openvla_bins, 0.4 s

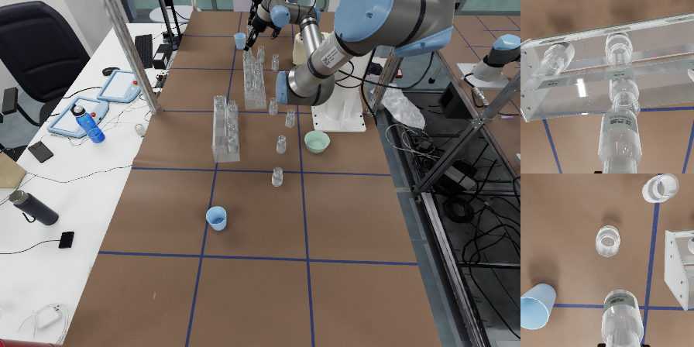R -58 -871 1528, -33 53 78, -3 82 -57, 37. L -67 -651 1369, -49 45 75, -12 81 -57, 37. Camera 1000, -1 -58 -82

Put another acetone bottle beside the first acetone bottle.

128 132 125 128 128 128 1 126 108 169 128 133 136 0
